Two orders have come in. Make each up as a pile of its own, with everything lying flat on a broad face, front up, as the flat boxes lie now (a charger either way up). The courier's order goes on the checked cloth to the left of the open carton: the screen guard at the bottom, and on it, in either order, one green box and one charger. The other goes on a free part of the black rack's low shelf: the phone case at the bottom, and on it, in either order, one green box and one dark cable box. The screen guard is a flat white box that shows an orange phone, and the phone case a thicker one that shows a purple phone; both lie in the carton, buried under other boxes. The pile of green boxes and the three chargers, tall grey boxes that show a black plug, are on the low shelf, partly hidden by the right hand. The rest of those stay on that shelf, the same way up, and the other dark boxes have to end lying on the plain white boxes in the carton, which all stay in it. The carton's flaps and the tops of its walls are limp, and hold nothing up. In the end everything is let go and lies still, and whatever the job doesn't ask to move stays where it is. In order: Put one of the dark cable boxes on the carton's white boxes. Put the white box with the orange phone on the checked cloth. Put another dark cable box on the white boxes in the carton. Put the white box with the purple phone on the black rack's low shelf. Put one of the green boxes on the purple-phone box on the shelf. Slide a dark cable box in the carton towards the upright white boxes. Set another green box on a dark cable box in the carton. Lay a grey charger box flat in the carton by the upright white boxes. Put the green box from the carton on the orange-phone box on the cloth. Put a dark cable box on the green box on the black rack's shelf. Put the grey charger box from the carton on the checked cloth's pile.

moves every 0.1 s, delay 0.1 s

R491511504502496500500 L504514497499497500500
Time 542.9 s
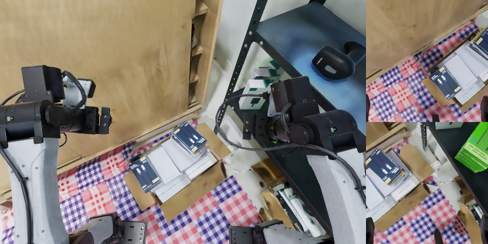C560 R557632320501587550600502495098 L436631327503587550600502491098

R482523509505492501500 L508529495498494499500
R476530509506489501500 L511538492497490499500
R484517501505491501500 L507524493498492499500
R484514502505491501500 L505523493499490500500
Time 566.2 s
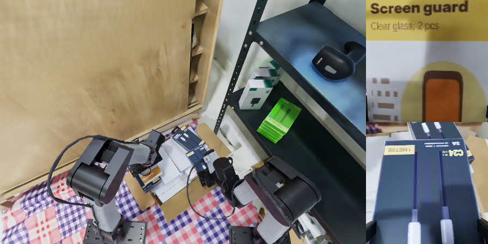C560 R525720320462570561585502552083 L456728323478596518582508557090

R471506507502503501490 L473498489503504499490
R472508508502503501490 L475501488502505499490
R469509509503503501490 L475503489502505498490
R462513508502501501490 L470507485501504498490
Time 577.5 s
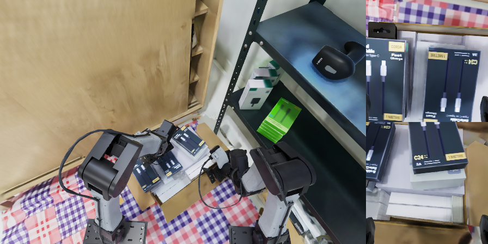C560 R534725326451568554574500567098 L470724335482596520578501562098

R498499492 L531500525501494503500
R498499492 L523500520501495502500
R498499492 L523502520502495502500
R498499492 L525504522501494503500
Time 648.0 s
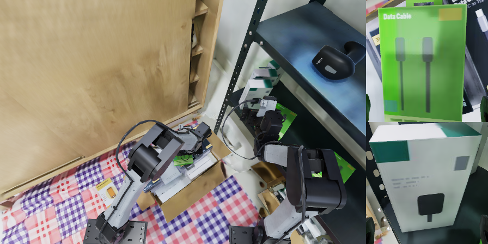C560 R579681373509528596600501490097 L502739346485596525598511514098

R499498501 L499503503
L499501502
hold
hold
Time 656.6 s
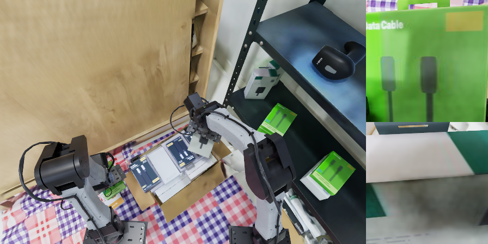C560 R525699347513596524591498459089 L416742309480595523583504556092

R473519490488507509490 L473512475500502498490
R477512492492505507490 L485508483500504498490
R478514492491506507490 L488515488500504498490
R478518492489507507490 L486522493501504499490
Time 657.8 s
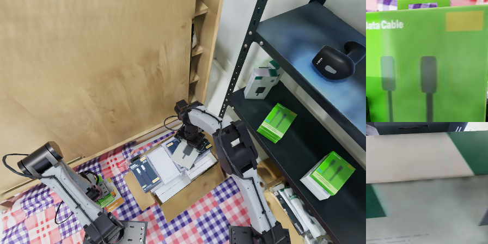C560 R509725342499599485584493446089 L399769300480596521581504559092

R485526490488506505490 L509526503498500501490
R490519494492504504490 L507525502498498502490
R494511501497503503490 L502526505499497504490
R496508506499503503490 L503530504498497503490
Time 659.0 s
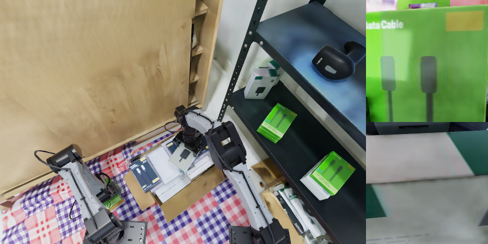C560 R507739342495596474582489443089 L401794304477595519581508559092

R496502501 L501506500
R496502502 L502506499
R496502502 L502504498
R496501501 L502501499
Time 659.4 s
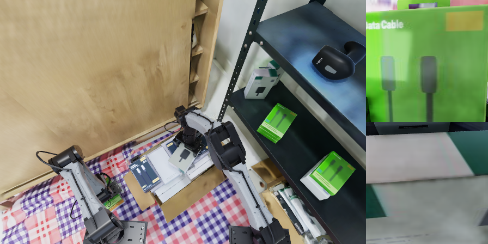C560 R507740342495596474582489443089 L401796304477595519581508559092

R496500501 L502499498
R496499501 L502498498
R497499501 L503498498
R497499500 L503498498
R497499500 L502498498
R497499500 L503498498
R497499500 L502498498
R497499500 L503498498
R497499500 L503498498
R497499500 L503498498
R497499500 L503498498
R497499500 L503498498
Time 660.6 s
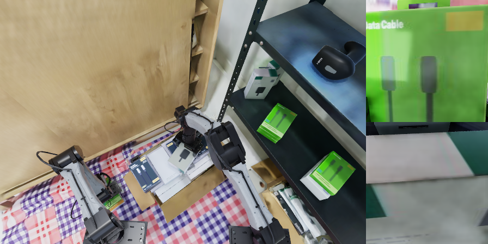C560 R507740343494596474582490443089 L400797305477595520581508559092

L503498498
L503498498
L503498498
L502498498
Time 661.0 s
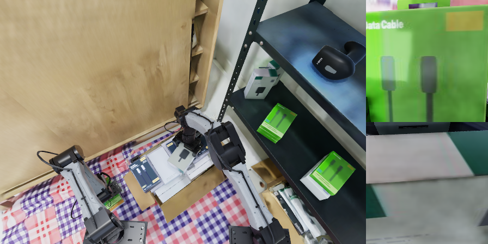C560 R506740342493596474582490443089 L401797305476595519580508559092

L502498497
L502498498
L502498498
R501507499500500499490 L502502498
R501514498499500499490 L502505498
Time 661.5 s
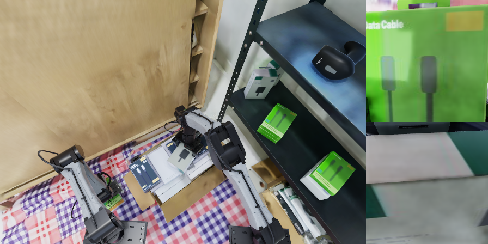C560 R506740343493596474582491443089 L401797304476595519580509560092

R503514497498500499514 L502505498499501500514
R503511495498500498510 L501504500500501500507
R497496501501499500508 L499499502500501501506
R491483506505498502500 L498496503
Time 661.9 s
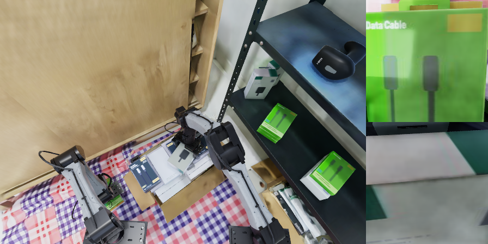C560 R506742343492596473581491443097 L401798303476596517580509559098

R490475508507498499500 L499490503
R491468508509498496500 L499484503
R490450510516498493500 L499473503
R491434510522498490500 L495464507
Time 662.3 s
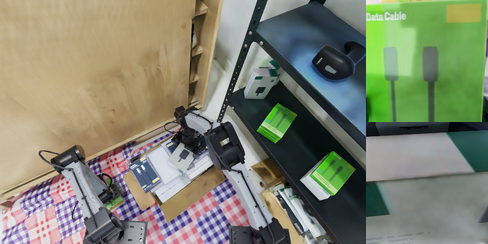C560 R505740343495597477582491443098 L403796301477596516580509559098

R486439501524493492500 L492456508503501502500
R484456492523489495500 L492453506503501502500
R492478486515490495500 L493463504
R495489479513489494500 L493463503
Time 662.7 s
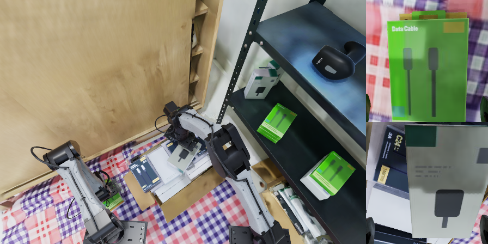C560 R499725344498600498586501449098 L402784302476596517580509559098

R493489480515487495500 L494459501
R494484484513488496500 L493464501
R488477483516485497500 L491465504503501501500
R486477483519483498500 L493466502
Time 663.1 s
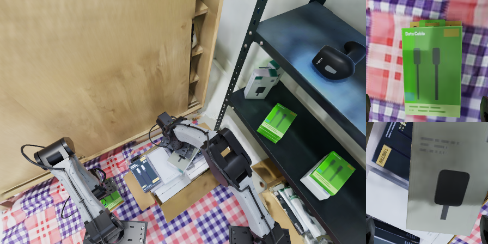C560 R495726338499600509591505459098 L402773302476596516580510559098

R485478477520481498500 L494471502
R484478475520480497500 L491478506503501501500
R485480476521480496500 L493488505
R485482479521480496500 L496491503
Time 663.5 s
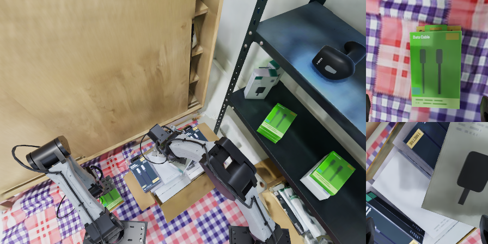C560 R487723331492596527597514478098 L400767302476596516580510559098

R485484480522480496500 L496493503
R485486481522481496500 L496493503
R488496480521481494500 L496493503
R490507480520481492500 L496493503503501500500
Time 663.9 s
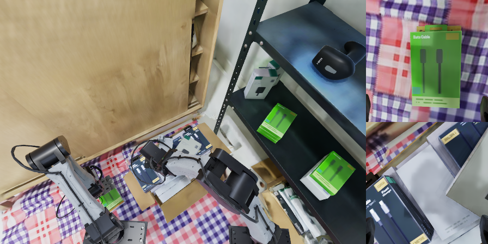C560 R478721325483589543598518502098 L400766302476596516580510559098

R490507482520481492500 L496493503503501500500
R488507484521481493500 L496493503
R488511485521481492500 L496493503
R489518484520481491500 L496493503
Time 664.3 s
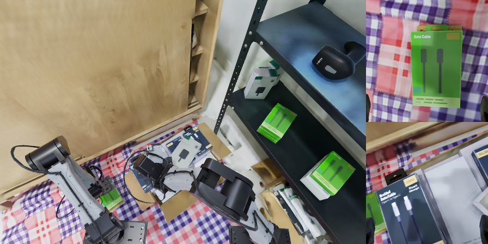C560 R467720321468574558594518529098 L400766302476596516580510559098

R488522484520481490500 L497494504
R486522485520481490500 L499496504
R483520486521481491500 L500498503
R482520487521482492500
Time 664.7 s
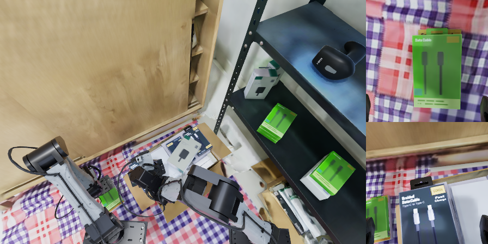C560 R456724319454560565586512550098 L399765302476596517580510559098

R483521489522482491500
R483522491522483491500
R493527498516488490500
R502529503509493491500
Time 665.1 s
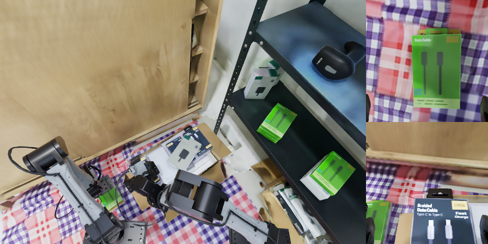C560 R451729318445550567577500564098 L399765302476596517580509559098

R507528505504496493500
R506523506502498495500
R506519508501499496500
R505515506
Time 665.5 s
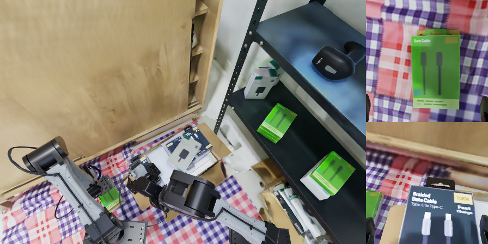C560 R452738319445551566573492568098 L399765303476595518580509559098

R504511504
R502505502
R500499502502500500500
R498495502
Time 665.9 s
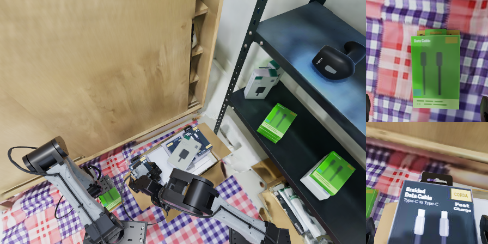C560 R453740320445551566573492568098 L399765303476595518580509559098

R498493502
R497492502502500501500
R498492502
R498493502
R498492502
R498493502
R498493502
R498492502
R498492502
R498492502
R498493502
R498493502
R498493502
R498493502
